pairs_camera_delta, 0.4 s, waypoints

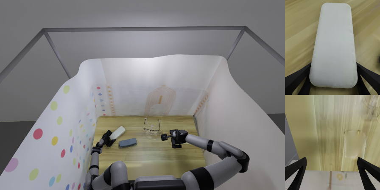R 245 363 1055, 0 64 77, -3 -77 64, 90. L -286 410 1298, 52 -2 86, 74 51 -43, 68. Camera 1277, 1 -64 -77

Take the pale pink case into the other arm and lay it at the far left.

R: position x=+0 y=+0 z=+0 rotation rx=+0.0 ry=-0.2 rz=-0.1 grip=-1 | L: rotation rx=+0.0 ry=-0.2 rz=+0.1 grip=+22
